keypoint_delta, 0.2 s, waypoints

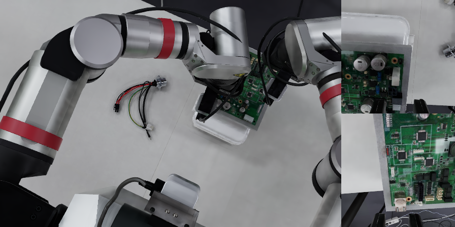R 269 958 270, -3 100 4, -87 -5 48, 23. L 109 955 229, 0 100 -5, -93 1 36, 27. Camera 1166, 0 99 16, 100 0 0

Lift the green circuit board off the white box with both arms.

R499501502500499504508500499 L503501499503500500494501503
